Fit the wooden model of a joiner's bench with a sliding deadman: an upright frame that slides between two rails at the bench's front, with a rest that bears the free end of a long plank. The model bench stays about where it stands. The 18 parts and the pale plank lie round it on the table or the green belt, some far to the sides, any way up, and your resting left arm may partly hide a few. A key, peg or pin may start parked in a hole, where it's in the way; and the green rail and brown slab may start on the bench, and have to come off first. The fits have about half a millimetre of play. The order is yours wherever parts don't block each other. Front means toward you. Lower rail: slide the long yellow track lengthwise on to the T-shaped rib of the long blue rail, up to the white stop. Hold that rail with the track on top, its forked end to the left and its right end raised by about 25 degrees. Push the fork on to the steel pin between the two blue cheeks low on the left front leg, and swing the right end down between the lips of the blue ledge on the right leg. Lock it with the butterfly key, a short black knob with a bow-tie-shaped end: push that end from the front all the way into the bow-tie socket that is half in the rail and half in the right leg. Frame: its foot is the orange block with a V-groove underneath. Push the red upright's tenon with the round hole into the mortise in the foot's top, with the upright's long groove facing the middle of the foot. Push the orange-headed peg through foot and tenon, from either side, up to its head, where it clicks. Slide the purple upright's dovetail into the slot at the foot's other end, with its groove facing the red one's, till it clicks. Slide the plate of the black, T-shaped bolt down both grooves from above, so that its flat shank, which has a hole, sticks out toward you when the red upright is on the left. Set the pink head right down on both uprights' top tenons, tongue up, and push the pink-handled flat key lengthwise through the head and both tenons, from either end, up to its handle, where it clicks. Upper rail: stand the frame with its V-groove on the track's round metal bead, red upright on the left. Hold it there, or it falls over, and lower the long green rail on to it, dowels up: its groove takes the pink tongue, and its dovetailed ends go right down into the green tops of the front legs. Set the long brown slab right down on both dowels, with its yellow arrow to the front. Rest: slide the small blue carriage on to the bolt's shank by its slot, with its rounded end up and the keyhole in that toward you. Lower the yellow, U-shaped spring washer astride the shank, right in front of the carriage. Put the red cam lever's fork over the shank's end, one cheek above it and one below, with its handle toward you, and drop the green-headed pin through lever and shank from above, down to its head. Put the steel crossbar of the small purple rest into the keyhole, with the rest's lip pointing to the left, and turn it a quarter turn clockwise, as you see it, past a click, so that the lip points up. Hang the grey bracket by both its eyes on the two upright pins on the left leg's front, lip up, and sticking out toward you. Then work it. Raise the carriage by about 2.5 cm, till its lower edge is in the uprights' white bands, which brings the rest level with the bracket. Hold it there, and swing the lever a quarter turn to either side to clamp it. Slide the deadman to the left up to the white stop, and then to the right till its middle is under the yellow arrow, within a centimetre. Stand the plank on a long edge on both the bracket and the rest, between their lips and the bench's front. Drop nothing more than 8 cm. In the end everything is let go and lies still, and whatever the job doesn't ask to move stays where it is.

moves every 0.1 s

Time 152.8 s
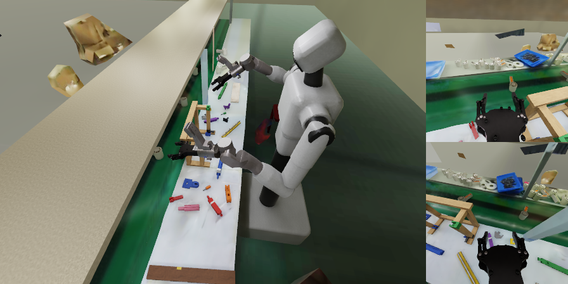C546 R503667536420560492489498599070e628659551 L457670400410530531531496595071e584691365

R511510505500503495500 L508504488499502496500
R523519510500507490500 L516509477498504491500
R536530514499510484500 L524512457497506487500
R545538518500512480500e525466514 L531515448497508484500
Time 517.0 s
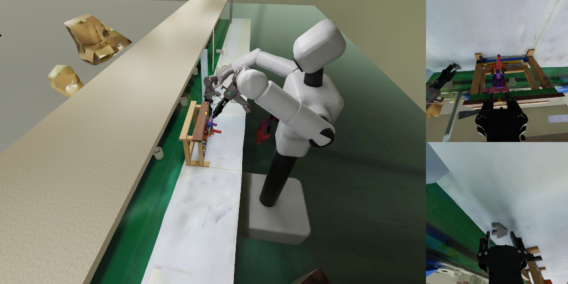C546 R489727536482597482581504441059e570624546 L505675471449586503487496401032e540585393

R498507499
R498506498
R498503499
hold
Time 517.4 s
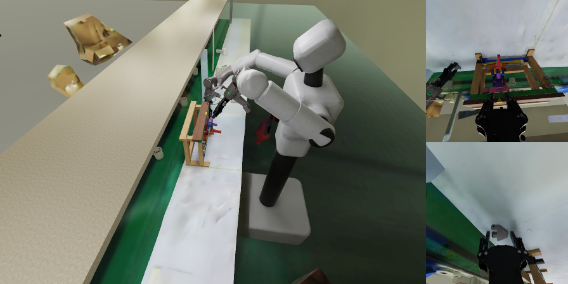C546 R489729535482597482581504441059e569625545 L505675471449586503487496401032e540585393

R499500500499500501460
R499500500499500501460
R500500501500500500460e498496498
R500500501500500500460e498496498
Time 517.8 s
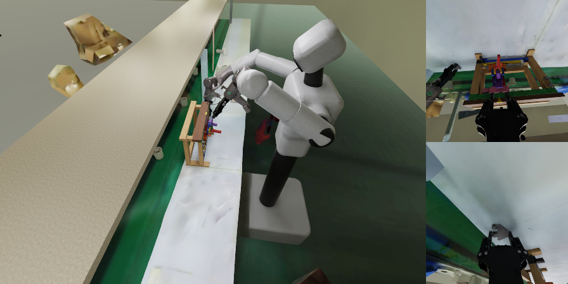C546 R488729535481596481581504441046e569624545 L505675471449586503487496401032e540585393

R501500501500500500460
R501500501500500500460
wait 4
R500490500 L504499491503503496492
R501481500 L507498482505506491492
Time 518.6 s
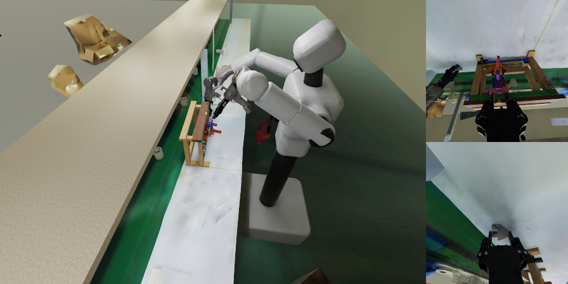C546 R489728535482597481581504441046e569623545 L506675470451587505485497401030e539584391

R499473500 L510495469508510486495
R499470499 L514495463511513482500
R503474490495498503490 L514494458512513481500
R508478482491495505490 L515495458512512481500
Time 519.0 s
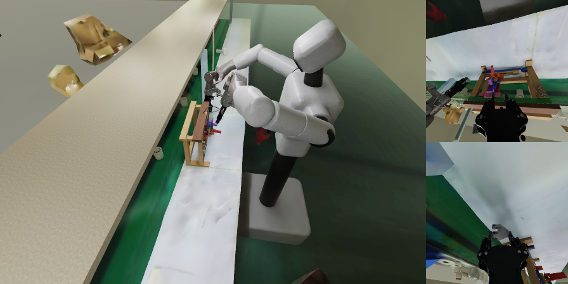C546 R490718532481595477582503443046e574618549 L512672454479594527467519408025e538587360

R515477474488494506490 L513497464510510484500
R518472467486493507490 L509498470508508487500
R522468460482492508490 L507499480506505491500
R524465456480493507490 L503500486504502494500
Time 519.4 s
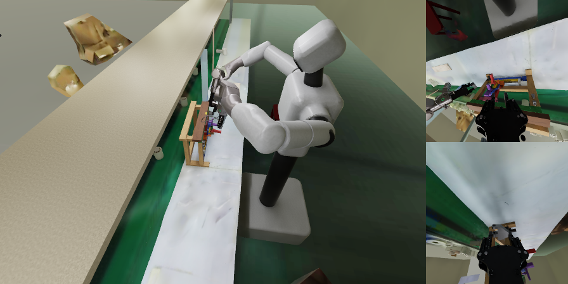C546 R499707517476586454588499452046e586616556 L516671444498592538462534414025e542593344

R527467453479496505490 L502500493501502497500
R527469452479498503490 L500501497
R528472451479500500490
R528474451479502499490
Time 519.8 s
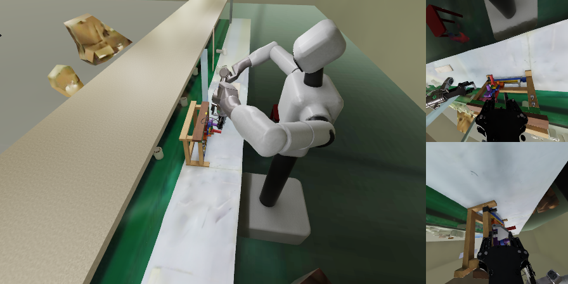C546 R510695497475567430589487456046e597618561 L516671443500592539462536415025e542594342

R528477449478503498490
R527479448478504496490
R523481445479505498490
R519483444479506500490
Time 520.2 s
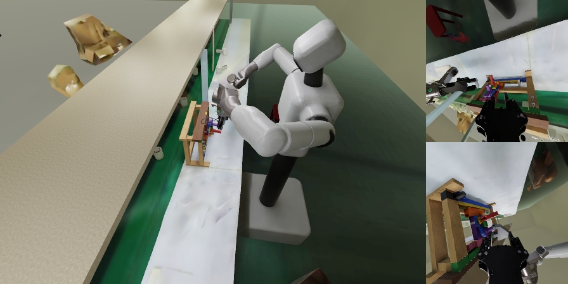C546 R519686475470543415585472456046e602622562 L516671443500592539461535415025e542594342

R511490441480508503490
R501496439481510505490
R499500445485508505490e476525492
R498504455489507504490e476527490
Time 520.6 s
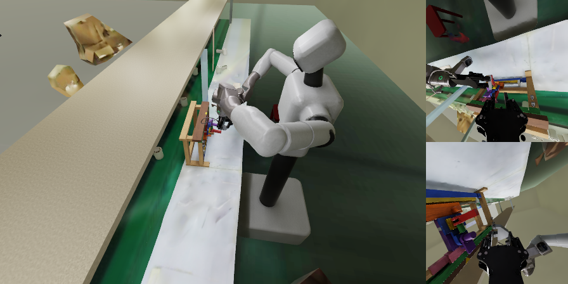C546 R518683453455519413581468451046e596628560 L516671443500592538461535415025e542594342

R497503470492505503490
R500502478495502502490
R498500490498502502490
R499500497
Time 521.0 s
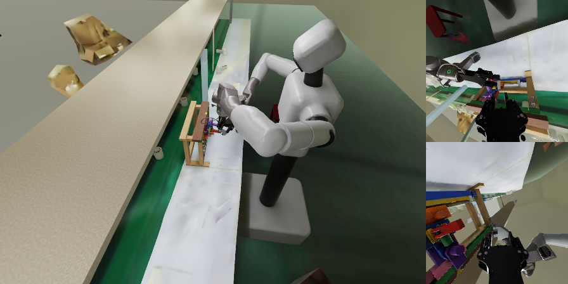C546 R518684446451512414580467450046e592633558 L516671443500592538461535415025e542594342

hold
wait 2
L500508504501500500500
L500515506
L502516506
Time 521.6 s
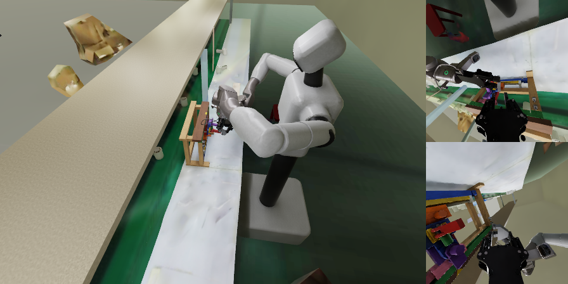C546 R517684446451512414580467450046e592633558 L516675444499592539461536415025e541596343

L502510504
L501508503
L500508504
L500509504
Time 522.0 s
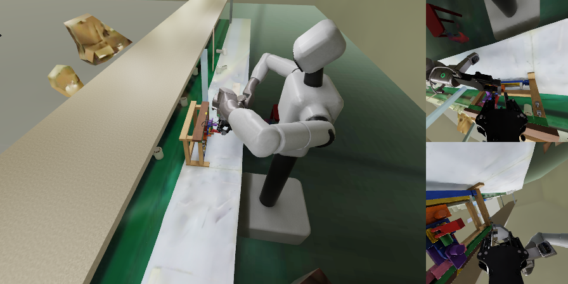C546 R517684446451512414580467450046e592633558 L516678446500592539461536415025e539597345

L500508503
L499507503
L499507503
L500507503
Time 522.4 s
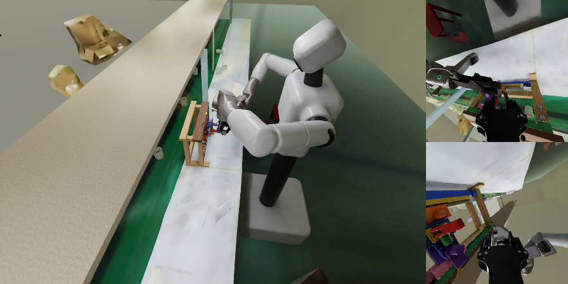C546 R517684446451512414580467450046e592633558 L516681447500592539461536415025e538599346

L500504501
hold
L499500500501500500475
L499500500501500500475
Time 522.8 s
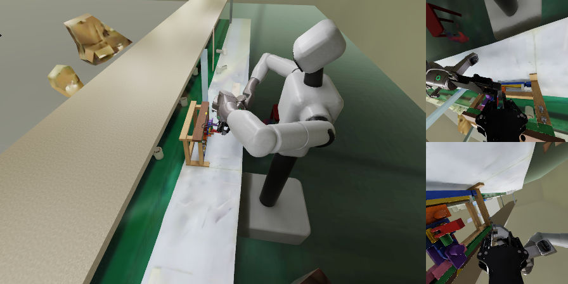C546 R517684446451512414580468450046e592633558 L516682447500592539461536415012e538599346

L500500500500499500487
L500500500500499500492
L500500500500500500492
L500499500501500500492
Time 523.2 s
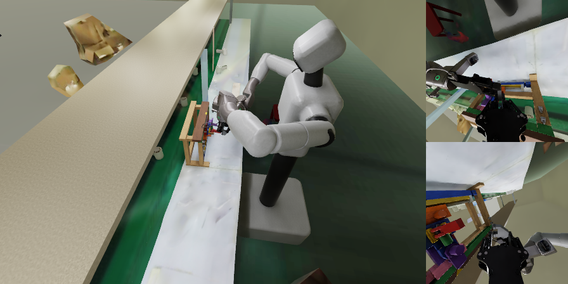C546 R517684446451512414580468450046e591633558 L516682447499592539461536415010e538599346

hold
hold
hold
hold
R500501500500500499515
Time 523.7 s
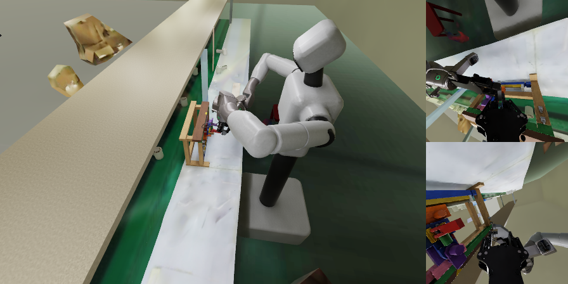C546 R517684446451512414580467450046e591633558 L516682447499592540461537415010e538599346

R500501500500500499515
R500500500500500500513
hold
hold
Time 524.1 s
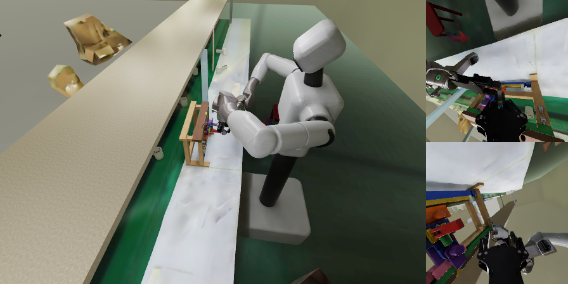C546 R518684446451512414580467450060e592633558 L516682447500592540461537415010e538599345

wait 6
R505499508
R508498514
R507498516
R504499510
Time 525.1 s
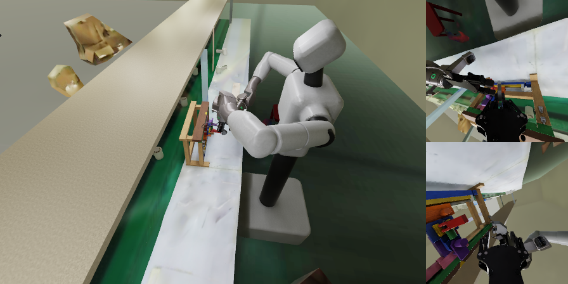C546 R520683450451512414580467450060e596632559 L516682447500592540461537415010e538599345

R504499508
R504499508
R504499509
R503499508
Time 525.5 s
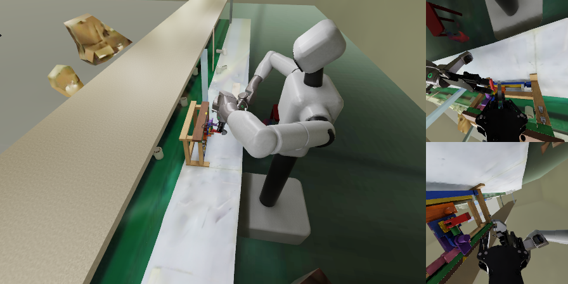C546 R522683453451512414580467450060e599631560 L516682447500592540461537415010e538599345

R503499507
R504499507
R504499507
R502499505
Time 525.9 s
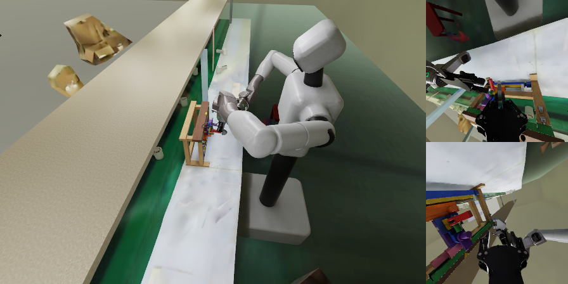C546 R523682455451512414580467450060e601630561 L516682447500592540461537415010e538599345

R500500502
hold
hold
L495497492497496505492
L490494483494492509492
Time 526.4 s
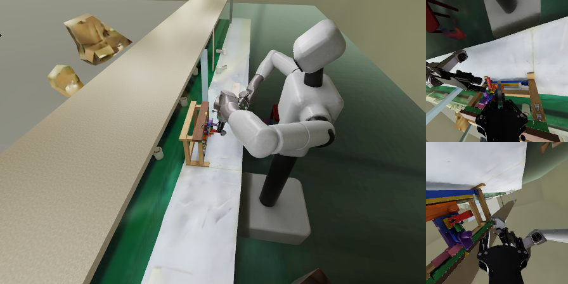C546 R523682456451512414580467450060e602630561 L514681445494593537464532413010e539598345

L487490473492488514492
L483488465489485518492
L485487464489486518492
L486488468490487517492
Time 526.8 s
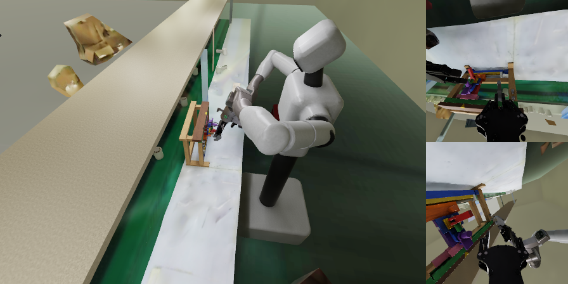C546 R523682456451512414580467450060e602630561 L507677431465592519478512403010e544591342

L488490473491489514492
L491492479492491511492
L489495488495495507492
L486498496498498503492
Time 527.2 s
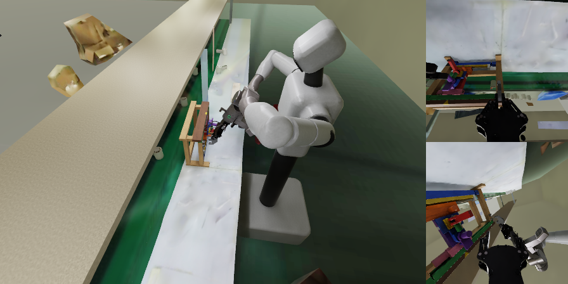C546 R523682456451512414580467450060e602630561 L502674424451587506489501401010e545587343

L487499499e502489508
L490500500e503487509
L494499499
L497500499
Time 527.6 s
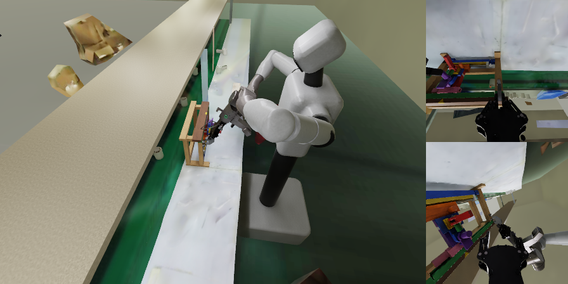C546 R523682456451512414580467450060e602630561 L499674424451587506490500401010e546585345

hold
hold
L498500501
L496500501
L495500501
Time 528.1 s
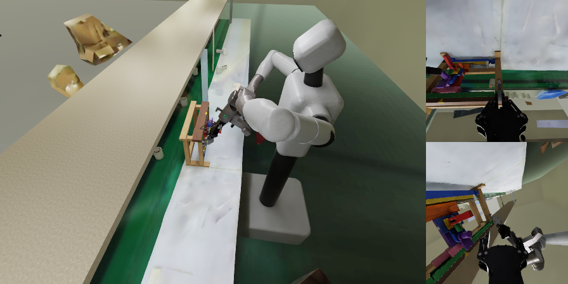C546 R523682456451512414580467450060e602630561 L498674424451587506489500401010e546584345

L495500501e501493506
L495501501e502492507
L494499500
L494499500
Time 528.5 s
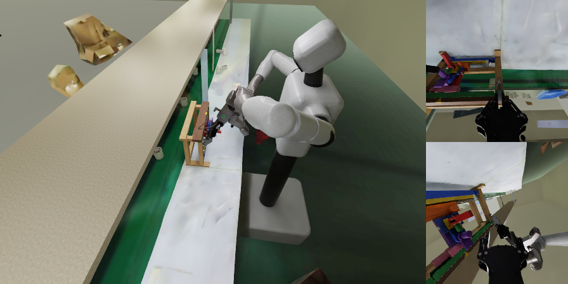C546 R523682456451512414580467450060e602630561 L496674424451587506489500401010e546583347

L495500500
L497501500
L499502500
L500503500
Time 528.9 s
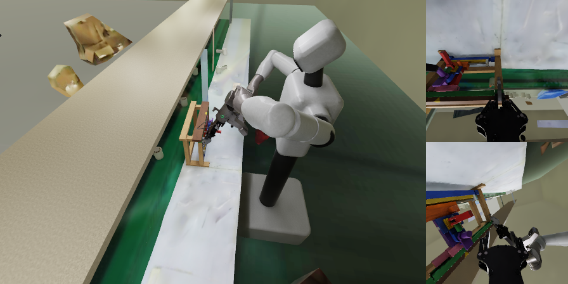C546 R523682456451512414580467450060e602630561 L495674424451587506489500401010e546583347

L500503500
L500503500
L500503501
L500505501
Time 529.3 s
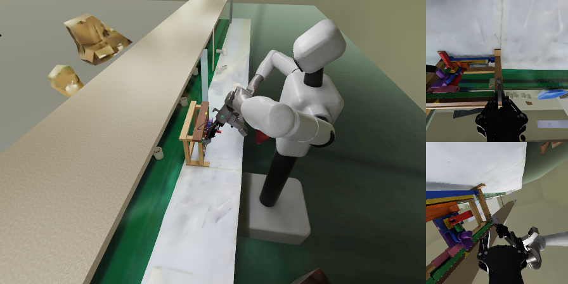C546 R523682456451512414580467450060e602630561 L495675424451587506489500401010e546583347

L500507500
L500500500
L500500500
hold
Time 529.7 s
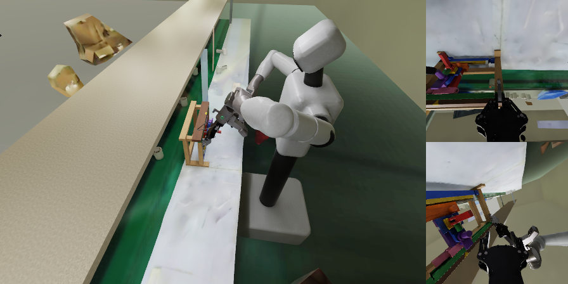C546 R523682456451512414580467450060e602630561 L495676424451587505489500401010e545583348

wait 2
L500502500
L500504500
L500505500
L500504500
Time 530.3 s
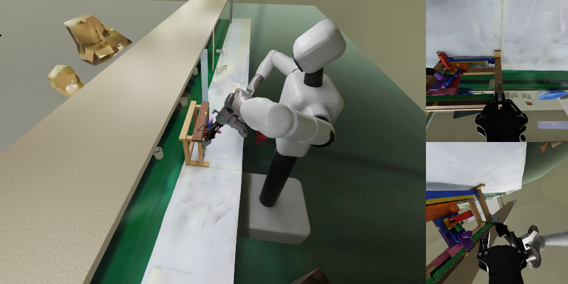C546 R523682456451512414580467450060e602630561 L495677424451587506489500401010e545584348

L500504500
L500504500
L500503500
L500500500
